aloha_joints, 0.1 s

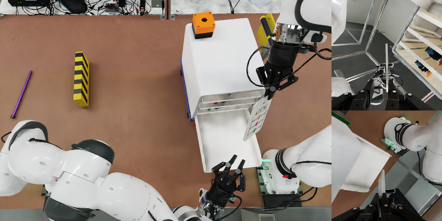R joints 42 -26 -13 -125 17 67 85, 188 -330 426, -60 2 -80, -62 -64 45, 7. L joints -104 51 -11 -88 119 75 17, -13 -241 300, 80 -48 36, 60 68 -43, 27. Camera -98 20 1039, 36 0 -93, -1 -100 -1
[-1.813, 0.891, -0.199, -1.538, 2.076, 1.313, 0.289, 0.31, 0.729, -0.458, -0.232, -2.173, 0.288, 1.177, 1.484, 0.07]

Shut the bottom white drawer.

[-1.843, 0.996, -0.311, -1.380, 1.898, 1.330, 0.490, 0.19, 0.723, -0.399, -0.305, -2.039, 0.244, 1.076, 1.425, 0.00]
